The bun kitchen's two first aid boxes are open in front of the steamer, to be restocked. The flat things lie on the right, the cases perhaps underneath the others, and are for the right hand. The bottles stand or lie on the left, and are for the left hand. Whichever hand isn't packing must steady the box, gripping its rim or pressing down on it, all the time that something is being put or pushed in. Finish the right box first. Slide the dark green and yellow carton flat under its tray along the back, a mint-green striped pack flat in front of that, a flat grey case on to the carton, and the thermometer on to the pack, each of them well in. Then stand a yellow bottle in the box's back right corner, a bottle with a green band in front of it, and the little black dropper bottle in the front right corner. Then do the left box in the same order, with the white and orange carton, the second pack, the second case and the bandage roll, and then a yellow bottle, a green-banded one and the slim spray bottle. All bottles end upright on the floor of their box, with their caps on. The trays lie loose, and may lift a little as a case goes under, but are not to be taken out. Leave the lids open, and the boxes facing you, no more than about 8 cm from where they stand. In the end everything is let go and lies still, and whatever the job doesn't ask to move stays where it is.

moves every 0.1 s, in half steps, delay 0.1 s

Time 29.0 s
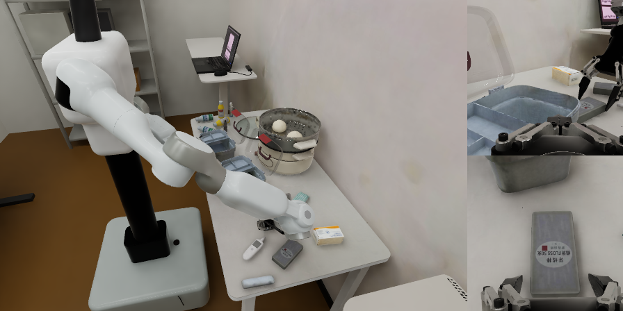C537 R536708411487581558598500521074e470595366 L502685454586521454453501412000e370649543

R498502498500500500474
R498502498500500500488
R498502498500500500488
R498502498498500500488
R498482498496498499490 L500502500
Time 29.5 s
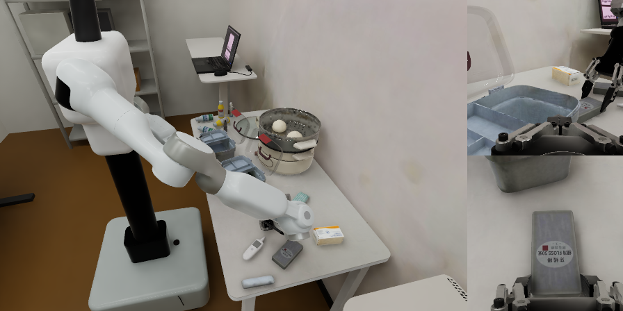C537 R536709411487580558598501521056e470595365 L502685454586521454453501412000e370649543

R498464498494496499490
R503428503493492496490 L502504500
R505404507489488493490 L502506500
R503378523486482491490 L502506500
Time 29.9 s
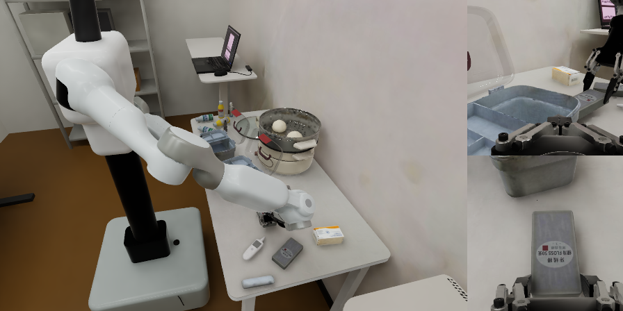C537 R535701411486584552597502524056e469588361 L502685454586521454453501412000e370649543

R498366536483480492490 L502504502
R492370564478478489490 L502504502
R485382583471476485490 L500506500
R475420595465476482490 L500504500
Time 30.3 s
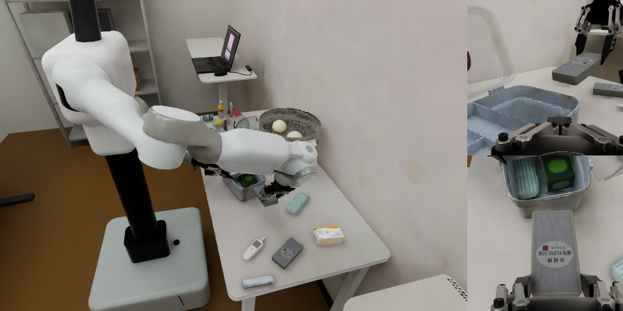C537 R534680416485591539594502534056e468574356 L502685454586521454453500412000e370649543

R474452597462478477490e532460542 L502504502
R469480581467480482490e534474549 L502504502
R474492572474484486490 L500504502
R484498546480490489490 L500504502
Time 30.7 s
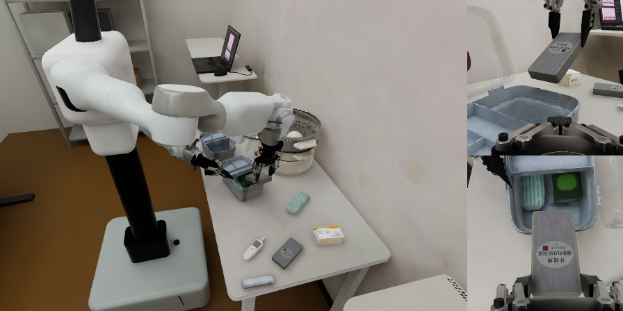C537 R529670433494599509589501546056e474565363 L502685454586521454453500412000e370649543

R486498534485492493490 L500504502
R496498516493496494490 L500504502
R498498510 L500504502
Re502488502 L500504502
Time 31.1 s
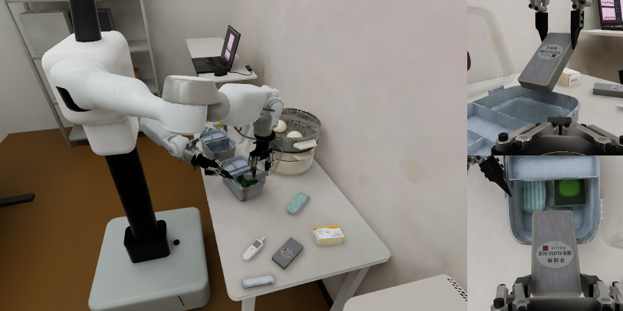C537 R527670439499600501587501549056e477563369 L502685454586521454453500412000e370649543

Re502488502 L500504502
R502496500
R500496502
hold
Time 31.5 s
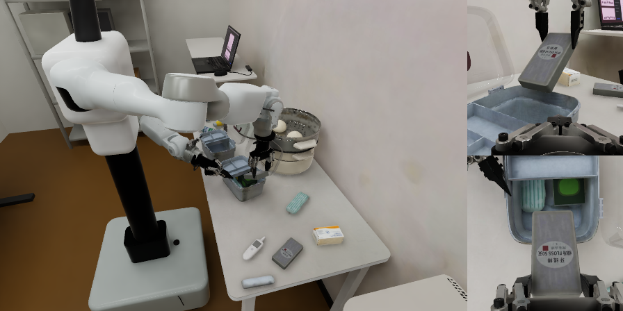C537 R527670438499600501587500549056e477562370 L502685454586521454453500412000e370649543

hold
hold
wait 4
R496510507
R491518512498500498490
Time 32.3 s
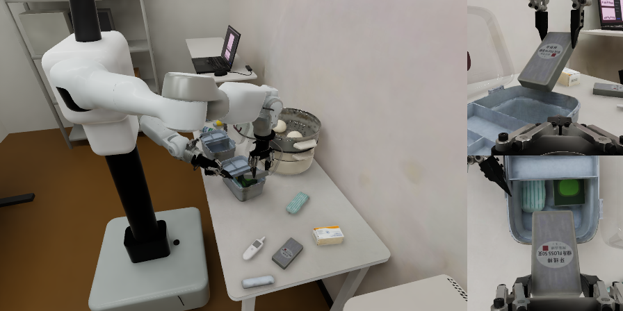C537 R527669439499600501587500549056e477562370 L502685454586521454453500412000e370649543

R483532523497500497490
R477542530497500497490
R476546532500500500490
R475548531504500501490e508520518
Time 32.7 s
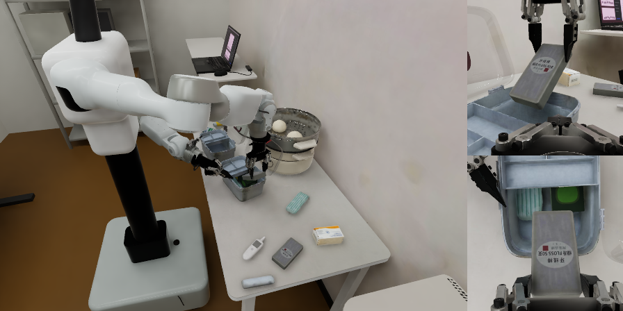C537 R525675443502600500587498548056e479564372 L502685454586521454453500412000e370649543

R479544530509502504490
R480542526514500509490
R489534520516500510490
R495528513518502510490
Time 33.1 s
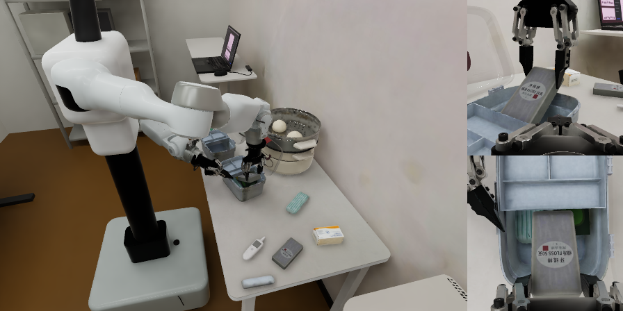C537 R521684449498600508587498549056e479569373 L502685454586521454453500412000e370649543

R495524511518502510490
R499522504516504510490
R499520504514504509490
R501518504514502509490
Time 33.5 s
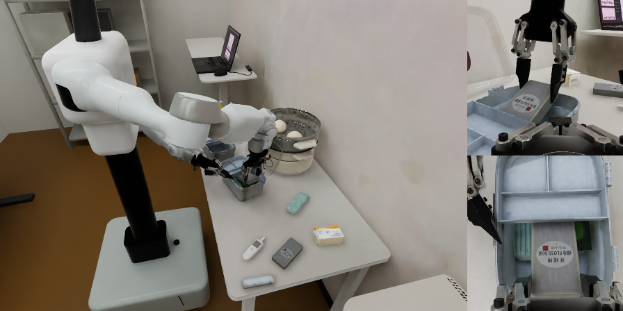C537 R520688452492598519588498548056e478573371 L502685454586521454453500412000e370649543

R501518504514502509490
R503518503514504509490
R501516504512502509490
R501516506512502509490
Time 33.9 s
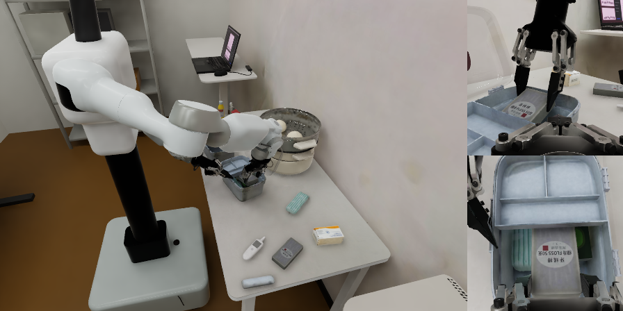C537 R519691454485594531588499547056e477578370 L502685454586521454453500412000e370649543

R500514510513502507490
R498514510513502507490
R496514516513502507490
R498514518511502507490
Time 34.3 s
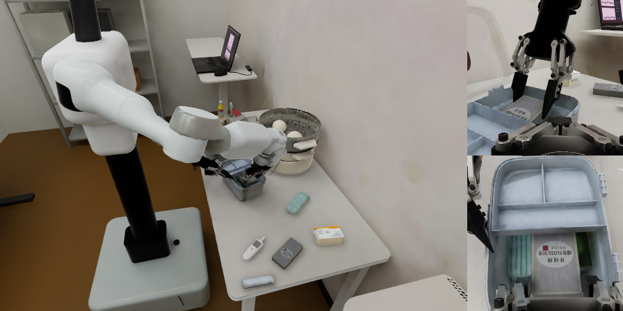C537 R519693457480590540588499547056e476582370 L502685454586521454453500412000e370649543

R495512521509502506490
R493510523509502504490
R493508523508502502490
R493508523506502501490
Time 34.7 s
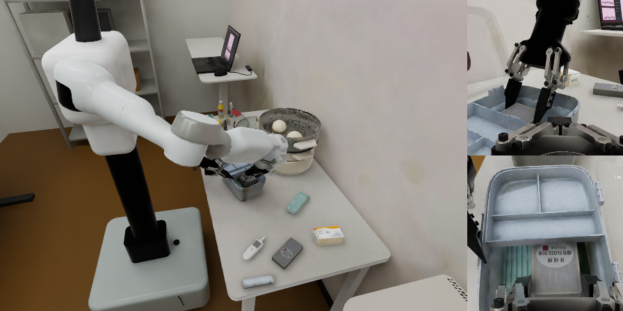C537 R518695461478586546589498546056e476585371 L502685454586521454453500412000e370649543

R492504525506502499490e496518501
R493504523e494518499
R491504521504500499490
R493502521503500497490
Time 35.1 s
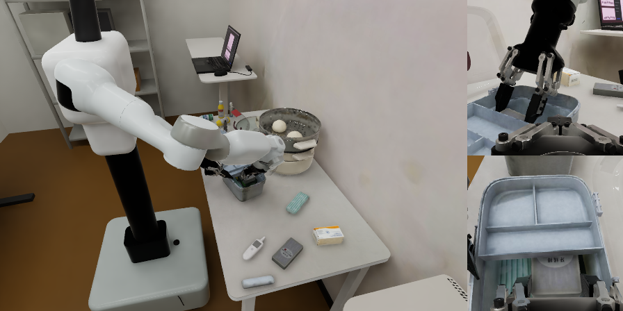C537 R517696465479584549590496544056e476588371 L502685454586521454453500412000e370649543

R491500521
R490500518502500498490
R495500511502500498514
R497502503500500500506
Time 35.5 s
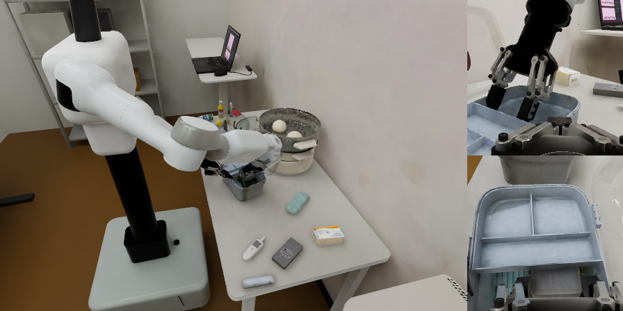C537 R516696469481584551590494544056e475588371 L502685454586521454453500412000e370649543

hold
hold
hold
hold
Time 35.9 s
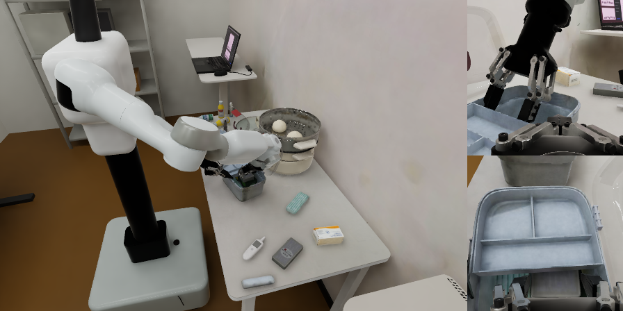C537 R515696469481584551590494544062e475588371 L502685454586521454453500412000e370649543

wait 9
R497486495
R494472488500502498500
R495454485
R496446481
R502430482
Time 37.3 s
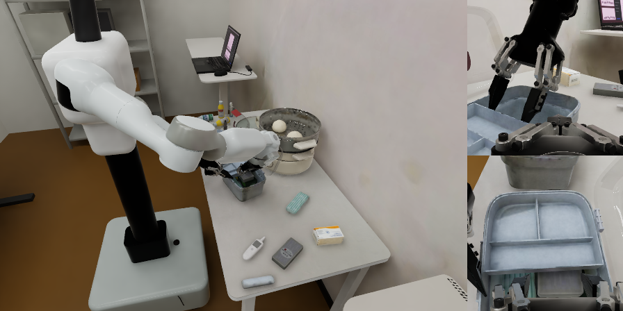C537 R514691467481584551590494543062e474585367 L502685454586521454453500412000e370649543

R508418483
R508436455502512498500
R505458423504526501500e438490418
R495490384503538505500e412500398
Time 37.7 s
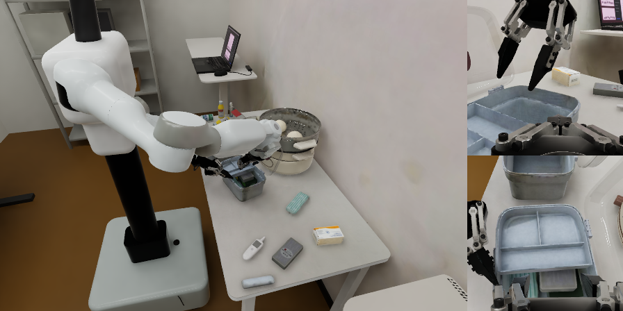C537 R515678460484584552592493538062e469580358 L502685454586521454453500412000e370649543

R490504371503544505500
R484516361501544504500
R486518364501544504500
R488522364503546505495 L500500500
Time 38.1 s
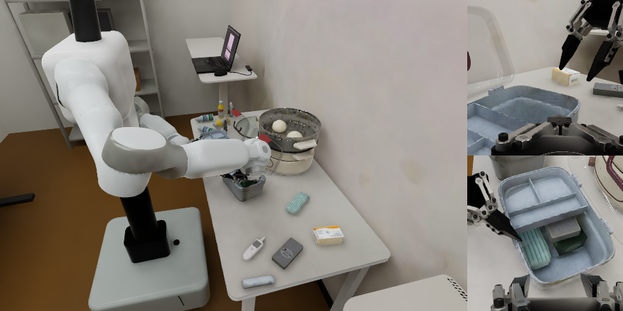C537 R514679436499583556599495510062e451578340 L502685454586521454453500412000e370649543

R488524364503548503495 L498498500
R484528363502548502495
R481530367501546504500
R483532367501546504500
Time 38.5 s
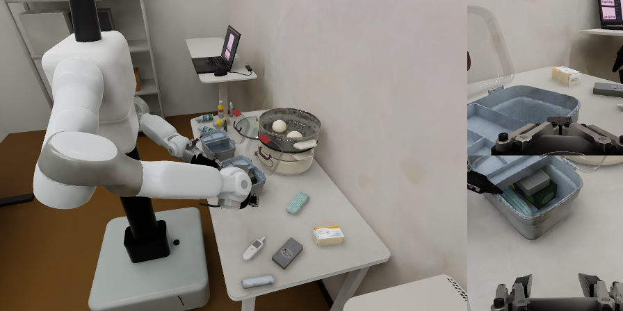C537 R513683414515581556598496480057e434574330 L502685454586521454453501412000e371649543

R485532367501546504500
R483530377501542504500
R487528384502540502500
R489524405500532502500
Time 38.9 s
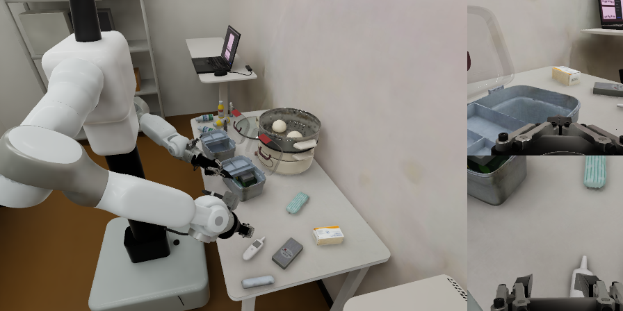C537 R511689387532580550585499448056e421568326 L502685454586521454453501412000e370649543

R489522422500526502500
R493512447502518500500
R493510459500512502500
R497506479500508500500
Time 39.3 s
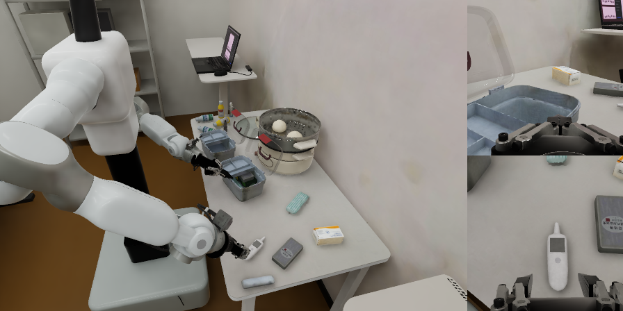C537 R509692373539581545576500435056e417566325 L502685454586521454453501412000e370649543

R497502493
hold
Re506494501
Re506494501
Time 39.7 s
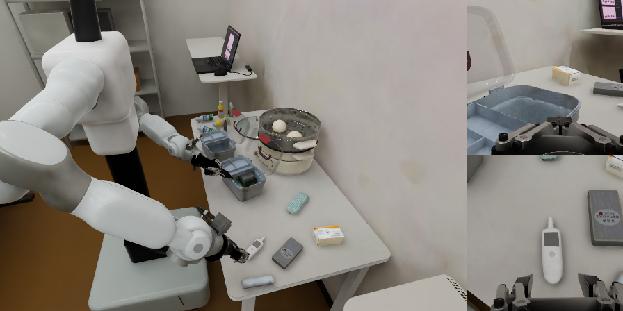C537 R509693371540580544574500433056e416565324 L502685454586521454453501412000e370649543

R496504501
hold
R503496503
R502498500
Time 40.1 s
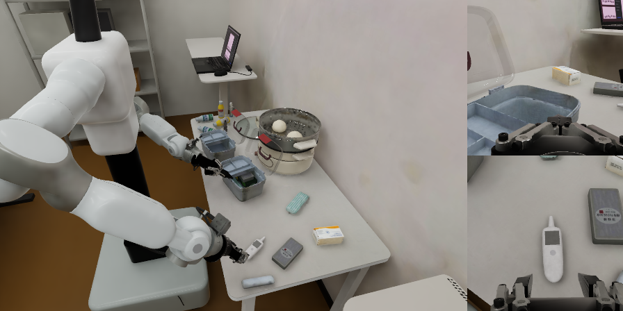C537 R509693371540581544574500433056e417565325 L502685454586521454453501412000e370649543

R502500500
hold
hold
hold
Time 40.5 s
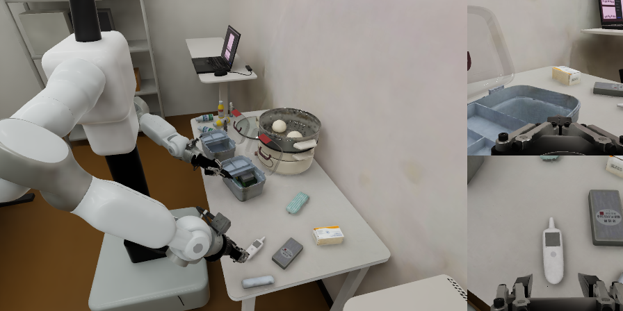C537 R509693372540580544574500433056e417564325 L502685454586521454453501412000e370649543

hold
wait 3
R505512507
R508526512
R511546523502498502500
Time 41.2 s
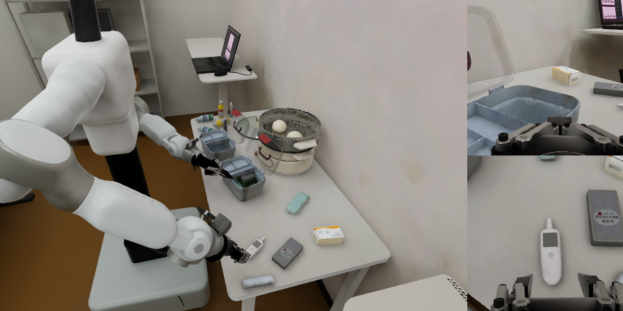C537 R510693371540580544574500432056e418565325 L502685454586521454453501412000e370649543

R514560528
R516558528
R512554527
R510538519
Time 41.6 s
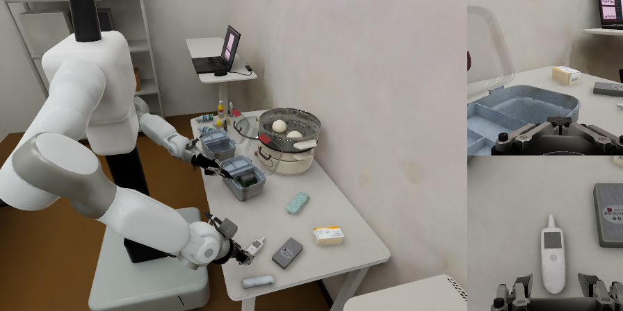C537 R514704376540580544574501433056e426572327 L502685454586521454453501412000e370649543

R505528513
R503514507500500502461
R497506503500500502461
R498502502500500500472
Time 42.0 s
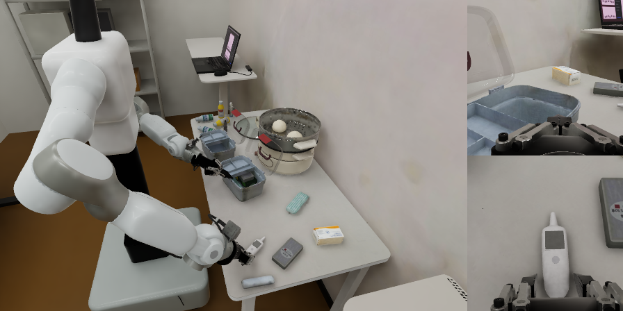C537 R515709379539581544574501433038e430575328 L502685454586521454453501412000e370649543

R498500500500500500487
R498500502500500500487
R498500502500500500487
R498484502498492502490 L500502500
R498466500496484501490 L502502500
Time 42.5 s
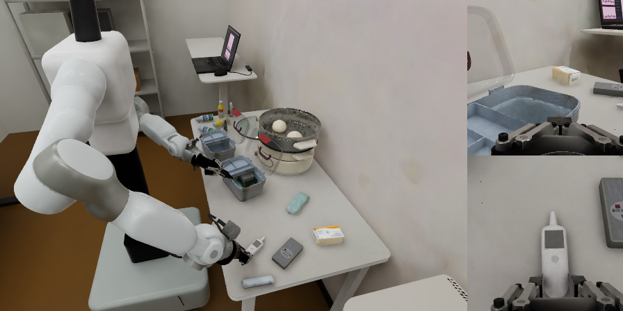C537 R514709379538581544575501434030e429575328 L502685454586521454453501412000e370649543

R507438504492474498490 L502504502
R510420508488466499490 L502506502
R521406535486458497490 L502506502
R528400560486452497490 L502504502
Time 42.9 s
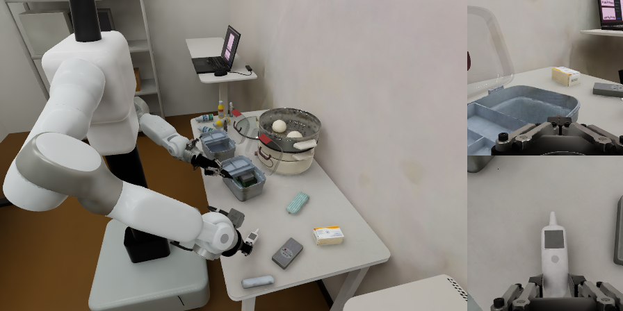C537 R513698380526585545587499451030e428572328 L502685454586521454453500412000e370649543

R531406589486448497490 L502504502
R536414604484446496490 L502506502
R532424620482446496490 L502504502
R533430626482446496490 L502504502
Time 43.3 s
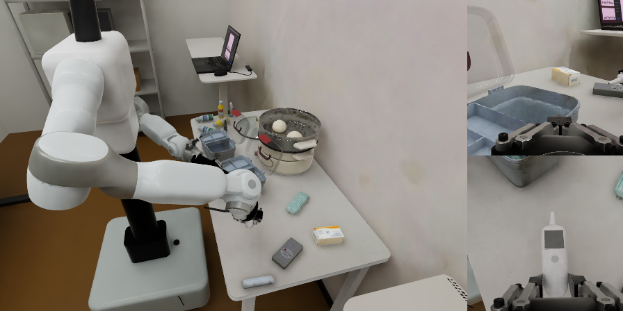C537 R516682394509591540599496487030e434574331 L502685454586521454453500412000e370649543

R530442632480446496490e599536559 L502504502
R530452630479448495490e608534576 L502504502
R521470624478454497490 L502504502
R518484613476458497490 L502504502
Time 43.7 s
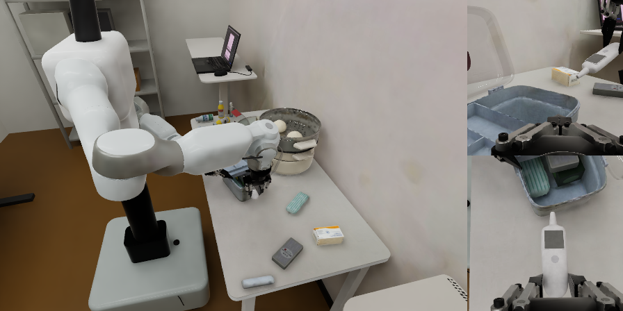C537 R521673414499596527598496520030e451579340 L502685454586521454453500412000e370649543

R516490594479466495490 L502504502
R511494576480472496490 L502504502
R509496551486480497490e549474556 L502504502
R508498539492486498490e536468541 L502504502
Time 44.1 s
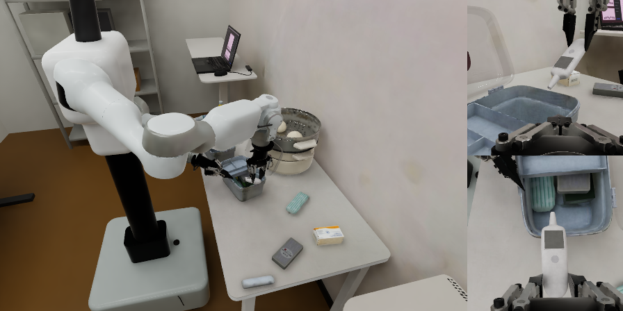C537 R523671431496599510590499544030e468580356 L502685454586521454453500412000e370649543

R509496514495494497490 L502504502
R505496505 L502504502
L502504502
L502504502
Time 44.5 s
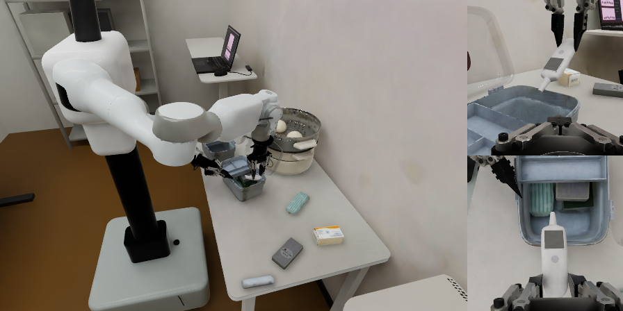C537 R524670436496600507587500549030e472576361 L502685454586521454453500412000e370649543

L502504502
L502504502
L502504502
L502504502
L502504502
L502504502
L502504502
L502504502
L502504502
R495510505 L502504502
R490518510 L502504502
R480532516501498504490 L502504502
R475540521e509498514 L502504502
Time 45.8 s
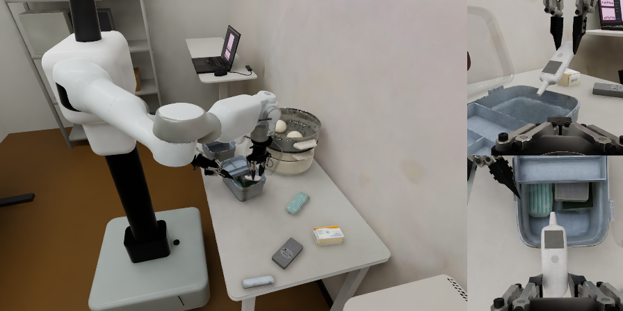C537 R524672437497600507588499548030e472577361 L502685454586521454453500412000e370649543

R470546524501498504490e509498514 L502504502
R470542522501498504490 L502504502
R469540528505498505490 L502504502
R467544527506498508490 L502504502
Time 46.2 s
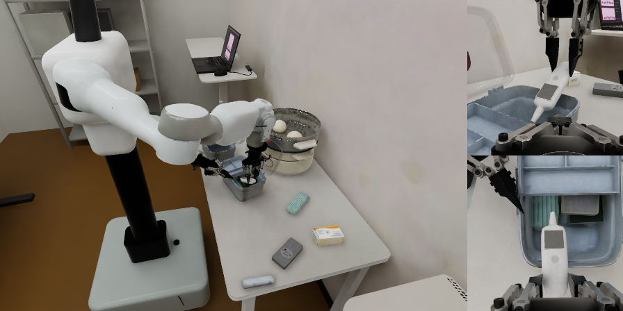C537 R519680442495600508587501549030e473578364 L502685454586521454453500412000e370649543

R469540528508498508490 L502504502
R473536527508500508490 L502504502
R476532525510500510490e503512507 L502504502
R478530526512500511490e501512506 L502504502
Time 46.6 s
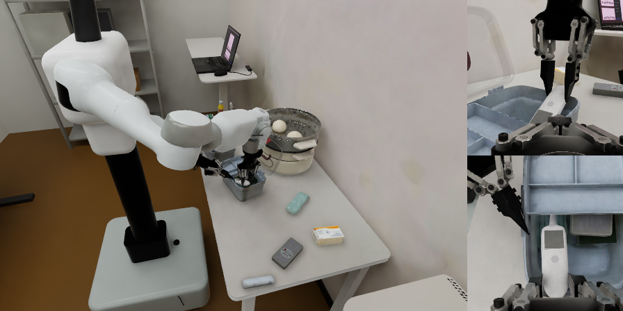C537 R513688447489598514586502550030e473582365 L502685454586521454453500412000e370649543

R483528519512500511490 L502504502
R483526519512502511490 L502504502
R488524518512502511490 L502504502
R487522520512502509490 L502504502
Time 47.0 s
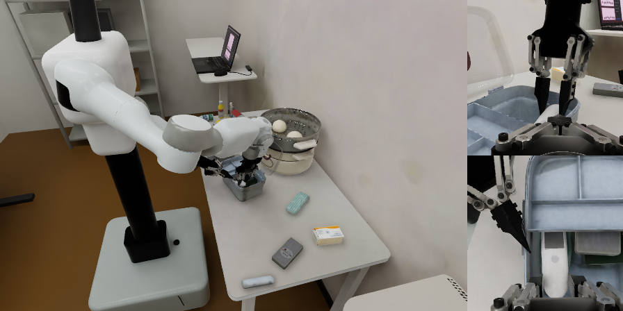C537 R509693451482596523586504551030e473585366 L502685454586521454453500412000e370649543

R492520517510502508490 L502504502
R490516516510500510490 L502504502
R495514515510502508490 L502504502
R495514515510502508490 L502504502
